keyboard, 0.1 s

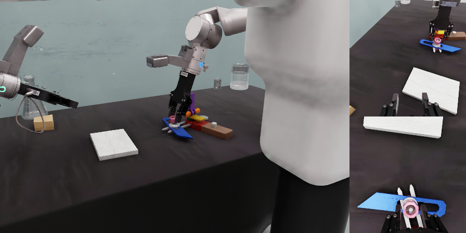R 1 315 886, -30 94 -16, -48 -1 88, 37. L -277 236 769, 60 47 65, 74 0 -68, 45. Camera 366, 0 34 94, 100 0 0

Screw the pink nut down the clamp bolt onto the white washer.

R> z4
